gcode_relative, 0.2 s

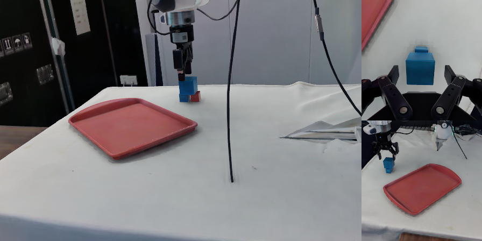R 557 -304 84, 1 1 -100, 0 -100 -1, 80. Camera 245 758 382, 29 -88 -38, -96 -27 -10

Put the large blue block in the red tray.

G91 G1 X-0.2 Y-0.1 Z7.8 A-0.5 B0.2 C0.1 S83.5
